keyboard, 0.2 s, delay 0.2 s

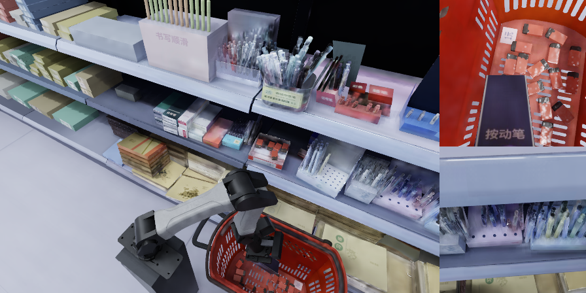R 492 476 214, 43 65 63, 84 -2 -55, 73. L 137 1008 338, 48 87 -13, -29 2 -96, 43. Camera 1287, -1 73 68, 100 1 0

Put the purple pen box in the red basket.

L> d2 f11 w1 x11
